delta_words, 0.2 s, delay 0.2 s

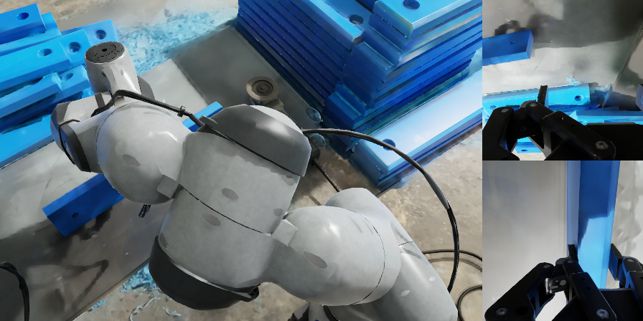R -249 836 584, -3 100 4, -65 -6 76, 34. L -460 572 223, -23 89 40, -87 -1 -49, 88. Camera 937, 0 83 56, 100 0 0

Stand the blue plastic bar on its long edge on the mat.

R left 1 tipaway 0 open 12
